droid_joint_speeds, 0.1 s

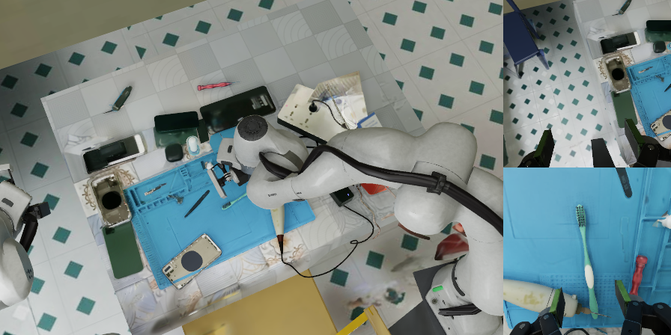R joints 53 28 -6 -113 4 141 -62, 410 -19 59, 0 -1 -100, 95 32 -1, 67. L joints 4 -62 6 -161 0 126 9, 350 520 380, 46 -2 -89, 0 -100 2, 88. Camera -210 150 1686, 38 -10 -92, -25 -97 0

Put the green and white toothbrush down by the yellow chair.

[0.00, 0.13, 0.00, 0.04, 0.01, 0.08, -0.01, 0.63, 0.00, 0.00, 0.00, 0.00, 0.00, 0.00, 0.00, 0.00]
